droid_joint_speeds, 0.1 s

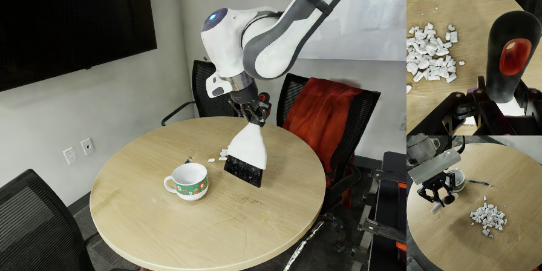R joints 5 18 0 -121 -33 126 -53, 544 -46 247, -9 -45 -89, -98 20 -1, 38. Camera 267 577 581, 55 -69 -48, -81 -57 -11

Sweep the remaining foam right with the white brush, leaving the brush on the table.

[0.06, 0.87, -0.06, 1.33, -0.05, -0.57, -0.20, 1.00]
